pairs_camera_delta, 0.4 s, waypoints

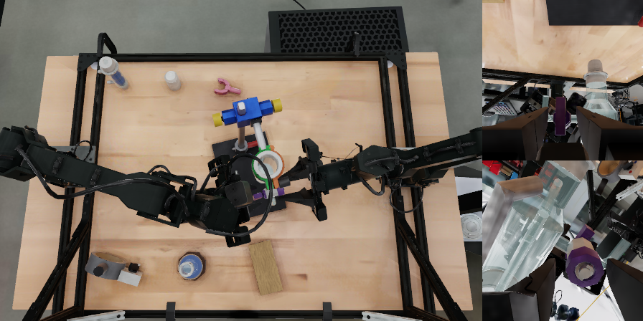R 88 62 722, -97 24 -5, 21 90 38, 37. L 28 77 722, 74 -4 67, -24 -95 21, 28. Camera 949, -1 -21 -98

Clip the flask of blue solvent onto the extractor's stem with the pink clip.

R: position x=+5 y=-1 z=+2 rotation rx=+0.1 ry=+0.7 rz=+0.2 grip=+1 | L: position x=-4 y=+0 z=-4 rotation rx=+0.0 ry=+0.0 rz=+0.1 grip=+1
